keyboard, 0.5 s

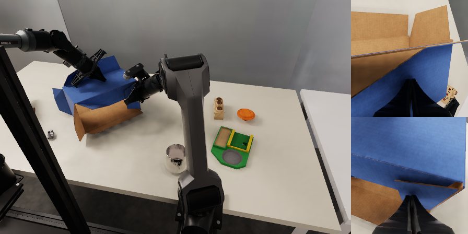R -159 536 761, -61 66 44, 58 0 81, 0. L -272 473 791, 45 81 37, 64 -58 50, 0. Camera 630, 1 64 77, 100 -1 0

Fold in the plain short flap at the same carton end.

R> d13 r2 s24 k1 e1 l1
